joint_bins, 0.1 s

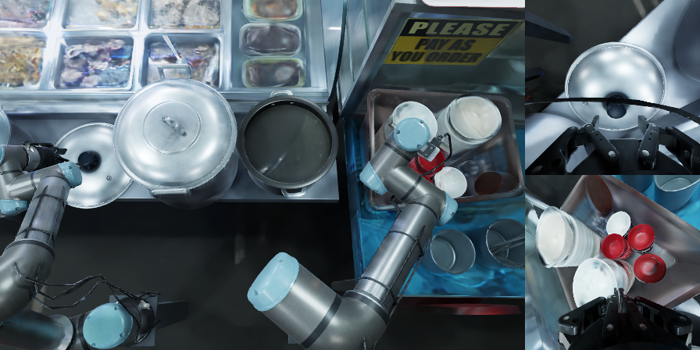R joints 50 -92 108 -132 -90 -90, 520 -563 252, 33 -29 -90, -69 58 -44, 5. L joints 108 -75 114 -143 -111 56, 533 512 77, 32 -27 -91, 64 77 0, 80. Camera 81 -122 1308, 30 -1 -95, -2 -100 1

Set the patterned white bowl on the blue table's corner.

128 128 128 128 128 128 0 128 128 128 128 128 128 233
